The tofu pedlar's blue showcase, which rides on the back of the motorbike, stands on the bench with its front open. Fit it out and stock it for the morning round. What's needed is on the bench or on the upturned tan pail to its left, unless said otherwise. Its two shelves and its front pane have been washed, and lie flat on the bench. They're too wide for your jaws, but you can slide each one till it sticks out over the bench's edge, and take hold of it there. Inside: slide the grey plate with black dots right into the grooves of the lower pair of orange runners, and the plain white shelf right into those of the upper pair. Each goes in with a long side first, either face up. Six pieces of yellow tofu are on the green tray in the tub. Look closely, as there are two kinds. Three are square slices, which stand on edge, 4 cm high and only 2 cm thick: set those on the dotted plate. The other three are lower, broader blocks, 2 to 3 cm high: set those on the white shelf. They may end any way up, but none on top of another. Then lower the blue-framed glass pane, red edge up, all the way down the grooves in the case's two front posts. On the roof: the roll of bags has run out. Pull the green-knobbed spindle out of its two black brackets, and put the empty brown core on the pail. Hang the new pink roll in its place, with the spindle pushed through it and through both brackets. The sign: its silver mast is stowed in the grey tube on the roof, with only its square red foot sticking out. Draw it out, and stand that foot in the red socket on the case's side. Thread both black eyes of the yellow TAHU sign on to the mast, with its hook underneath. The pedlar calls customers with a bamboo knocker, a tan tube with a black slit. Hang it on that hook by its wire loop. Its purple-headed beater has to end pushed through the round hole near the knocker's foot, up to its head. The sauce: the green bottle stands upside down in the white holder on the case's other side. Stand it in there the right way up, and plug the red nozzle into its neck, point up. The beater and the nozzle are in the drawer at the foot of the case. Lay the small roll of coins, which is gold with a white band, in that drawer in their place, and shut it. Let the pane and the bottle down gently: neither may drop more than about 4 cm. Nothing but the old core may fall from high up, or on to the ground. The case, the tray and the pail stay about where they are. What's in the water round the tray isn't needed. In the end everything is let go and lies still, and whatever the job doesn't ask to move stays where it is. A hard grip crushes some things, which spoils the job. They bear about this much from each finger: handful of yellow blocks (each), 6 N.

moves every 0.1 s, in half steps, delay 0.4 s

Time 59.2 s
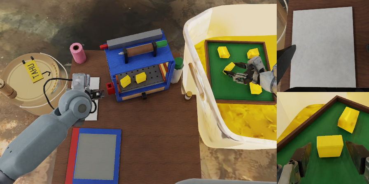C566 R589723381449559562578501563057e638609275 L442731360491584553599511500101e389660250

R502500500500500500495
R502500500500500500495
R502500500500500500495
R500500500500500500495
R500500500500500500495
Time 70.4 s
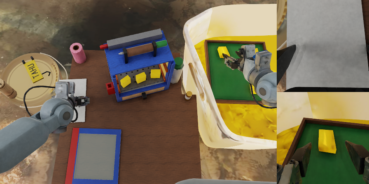C566 R590716395485560579598500519056e635607280 L427738356491585552599511500101e378637252

L457470495504486453460
L457474495504486453460
L455478496504484455468
L457484493504484453480
L459494491502486453493
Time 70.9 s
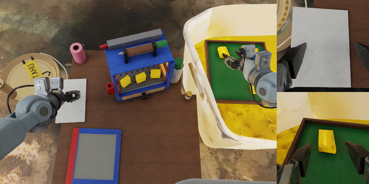C566 R590716395485560579598500519056e635607280 L426726356512583555598483505067e374624245

L454500490502486453500
L457506491502486453500
L456516489502486453500
L461522491502486451500
L460528489502486451500
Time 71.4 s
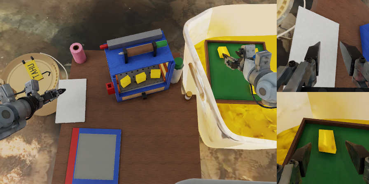C566 R590716395485560579598500519056e635607280 L419719355540568561579441514030e372612240

L461528491502484453500
L463530491502484453500
L469544492511490456500e527618505
L473560495517492462500e545648508
L477566497521494471500
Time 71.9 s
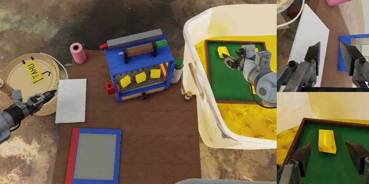C566 R590716395485560579598500519056e635607280 L412720354558543569543412519030e374622242

L478564501524496481500
L481544508517496490500
L483534508509496495500
L483510506506498499500
L492508503
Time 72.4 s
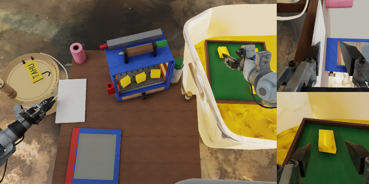C566 R590716395485560579598500519056e635607280 L408730351565511575508401507030e382650245

L496498502
hold
hold
hold
hold
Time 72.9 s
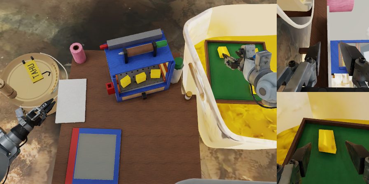C566 R590716395485560579598500519056e635607280 L406736352564503577504400501030e392664251

L511500509500500500491
L522500515500500500491
L535498524502500500494
L540496527
L533496524
L524496517
L511498509500500498477
L508500503500500498477
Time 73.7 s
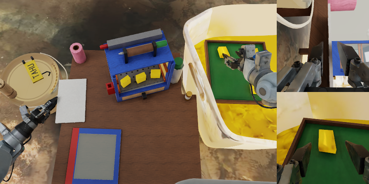C566 R590716395485560579598500519056e635607280 L410736355564504577505400501022e392664251

L504502499500500500486
L504502499
L504502499
hold
hold
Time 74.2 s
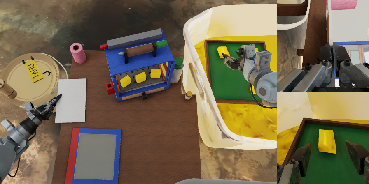C566 R590716395485560579598500519056e635607280 L414736358564503577504400500004e392664252

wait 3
L500484498
L500466498
L497438476499504504496
L501422458499508508496
L501416429496514517496
L507418414494518519496
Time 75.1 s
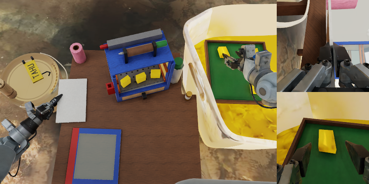C566 R590716395485560579598500519056e635607280 L414734358564504577505400501004e390660250

L506418408495520521496
L510424408495520521496
L515432413499518522496
L520436417503518524496
L529444424509516525496
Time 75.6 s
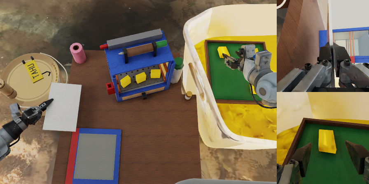C566 R590716395485560579598500519056e635607280 L412716344569516571520402503004e376633241

L531448429513516527496
L542458436519516526496
L545462444526516527496
L554470449530516528496e520436518
L555472455534516530496e521444520
